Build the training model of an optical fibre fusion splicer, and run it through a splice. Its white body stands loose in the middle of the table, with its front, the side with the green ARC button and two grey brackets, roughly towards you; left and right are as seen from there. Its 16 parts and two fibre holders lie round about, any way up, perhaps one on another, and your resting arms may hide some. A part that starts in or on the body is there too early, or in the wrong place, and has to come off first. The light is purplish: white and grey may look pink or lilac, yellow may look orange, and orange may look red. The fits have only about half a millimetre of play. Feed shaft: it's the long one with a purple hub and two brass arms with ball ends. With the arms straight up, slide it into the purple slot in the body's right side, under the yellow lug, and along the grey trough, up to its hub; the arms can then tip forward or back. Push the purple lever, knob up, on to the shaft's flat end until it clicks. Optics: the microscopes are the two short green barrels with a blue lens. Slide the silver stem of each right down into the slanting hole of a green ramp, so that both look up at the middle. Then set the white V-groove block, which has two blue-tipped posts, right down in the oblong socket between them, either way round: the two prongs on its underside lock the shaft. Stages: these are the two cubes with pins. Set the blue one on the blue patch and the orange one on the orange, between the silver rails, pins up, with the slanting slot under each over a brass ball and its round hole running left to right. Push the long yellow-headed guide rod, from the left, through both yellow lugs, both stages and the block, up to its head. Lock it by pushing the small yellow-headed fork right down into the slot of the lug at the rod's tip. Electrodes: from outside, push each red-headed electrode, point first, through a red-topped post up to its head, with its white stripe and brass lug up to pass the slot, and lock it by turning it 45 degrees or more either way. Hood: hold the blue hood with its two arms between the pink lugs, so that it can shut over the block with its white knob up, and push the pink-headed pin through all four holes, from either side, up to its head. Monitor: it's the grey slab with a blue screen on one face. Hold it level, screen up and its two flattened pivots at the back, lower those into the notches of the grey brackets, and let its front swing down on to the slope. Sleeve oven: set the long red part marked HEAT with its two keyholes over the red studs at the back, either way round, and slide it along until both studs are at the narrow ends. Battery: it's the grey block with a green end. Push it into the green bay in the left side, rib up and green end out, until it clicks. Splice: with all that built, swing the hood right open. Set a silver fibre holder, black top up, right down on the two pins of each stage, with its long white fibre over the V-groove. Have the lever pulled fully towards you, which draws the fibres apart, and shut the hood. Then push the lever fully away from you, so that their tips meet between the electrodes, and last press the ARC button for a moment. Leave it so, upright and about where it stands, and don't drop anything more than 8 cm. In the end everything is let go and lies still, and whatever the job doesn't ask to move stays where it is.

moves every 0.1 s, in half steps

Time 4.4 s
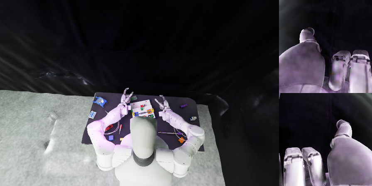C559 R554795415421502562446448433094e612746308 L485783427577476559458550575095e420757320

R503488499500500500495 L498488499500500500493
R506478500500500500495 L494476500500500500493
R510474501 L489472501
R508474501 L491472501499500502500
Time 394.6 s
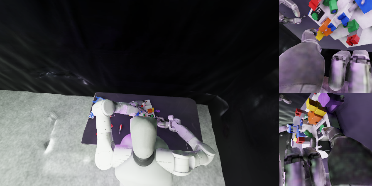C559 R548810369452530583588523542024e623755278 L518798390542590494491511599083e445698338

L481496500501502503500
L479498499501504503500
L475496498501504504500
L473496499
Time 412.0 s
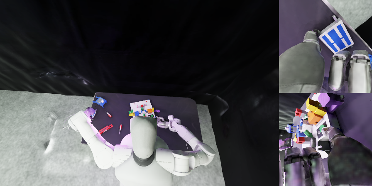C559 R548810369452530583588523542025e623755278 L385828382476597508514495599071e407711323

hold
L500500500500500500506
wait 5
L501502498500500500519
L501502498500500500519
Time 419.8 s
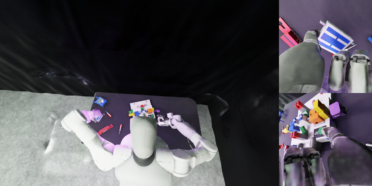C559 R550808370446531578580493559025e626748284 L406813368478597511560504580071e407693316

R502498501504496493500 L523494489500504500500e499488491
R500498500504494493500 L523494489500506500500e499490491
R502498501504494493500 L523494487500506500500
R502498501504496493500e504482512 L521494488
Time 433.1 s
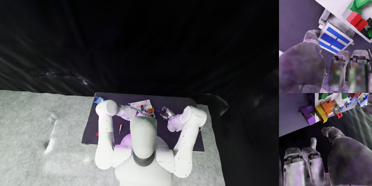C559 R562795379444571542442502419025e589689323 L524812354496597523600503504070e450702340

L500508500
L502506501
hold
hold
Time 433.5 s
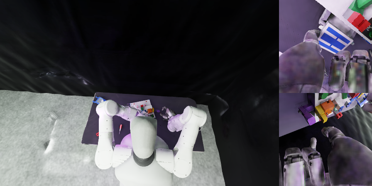C559 R562795379444571542442502419025e589689323 L524813354496597523600503504070e450703341

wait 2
L499504502502498501500
L499510502
L500508500
L500504500
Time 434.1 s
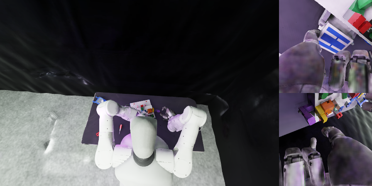C559 R562795379444571542442502419025e589689323 L524814355495597524600504505070e451704341

L500506500
L500508500
L500508500
L500508500
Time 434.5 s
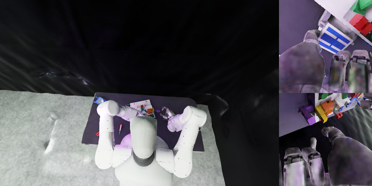C559 R562795379444571542442502419025e589689323 L524815355495597524600504505070e451705341

L500508500
L500506500
L502506501
L502506501
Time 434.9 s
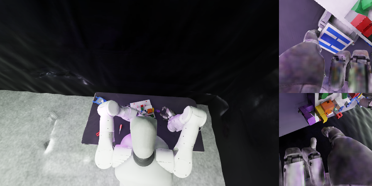C559 R562795379444571542442502419025e589689323 L524817354495597524600504505070e452706341

L500508500e493514502
L500508500e491516501
L499508502
L500506500
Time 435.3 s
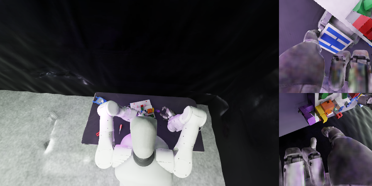C559 R562795379444571542442502419025e589689323 L524818354495597524600504505070e451708342

hold
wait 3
L500502500517500506500
L500506500533500509500
L501508498535500508500
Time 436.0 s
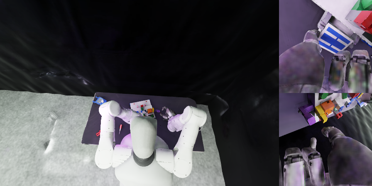C559 R562795379444571542442502419025e589689323 L524820354491592539600507506070e454707342

L501508498533500507500
L500504500520500505500e506512502
Le491510501
hold
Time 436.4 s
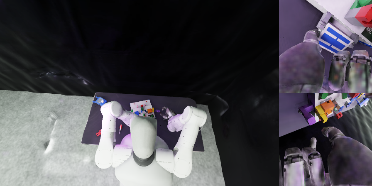C559 R562795379444571542442502419025e589689323 L524820354489586550599509507070e456709342

hold
hold
L500500500500500500516
L500500500500500500516
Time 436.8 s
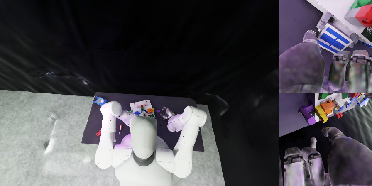C559 R562795379444571542442502419025e589689323 L524820354489586550599509507076e456709342

L500500500498500499507
hold
hold
hold
L502490494
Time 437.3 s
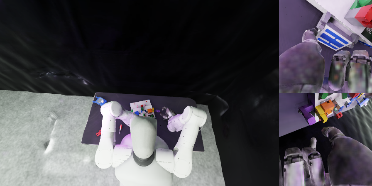C559 R562795379444571542442502419025e589689323 L524820354489586549599509507080e456708342

L502478488
L501486492
L502486494
L501478490e484496499
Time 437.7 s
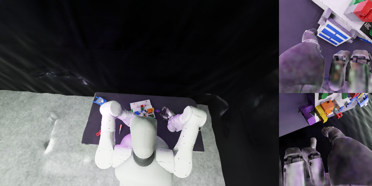C559 R562795379444571542442502419025e589689323 L525816352489587549599509506080e455706342

L502476488e481496500
L502480488
L502488494
hold
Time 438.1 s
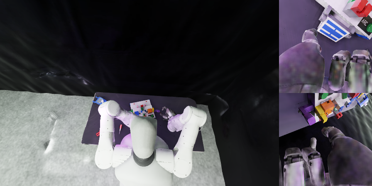C559 R562795379444571542442502419025e589689323 L525813350489587549599508506080e453705341

hold
hold
L488502498499494497463
L475502498498488493463
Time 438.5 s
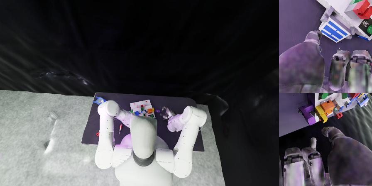C559 R562795379444571542442502419025e589689323 L523813350489587548599507510051e451705341

L471502499496486492488
L473502497496486492500
L477500499498490493500
L477500499498490493500e457518496
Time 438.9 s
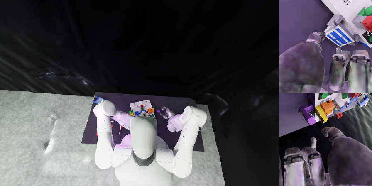C559 R562795379444571542442502419025e589689323 L518813349490589545598502518043e444707341

L475500498497486490500e449524493
L472502497497486490500
L473502497496486492500
L477502499496488492500
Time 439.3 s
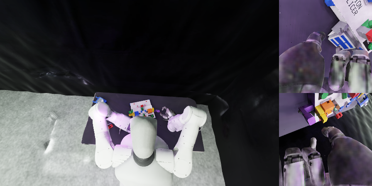C559 R562795379444571542442502419025e589689323 L512813349491590542596497528043e434710339

L477502499498488493500e456520487
L475500498498488493500e450524485
L472502497497486490500
L473502497497486490500
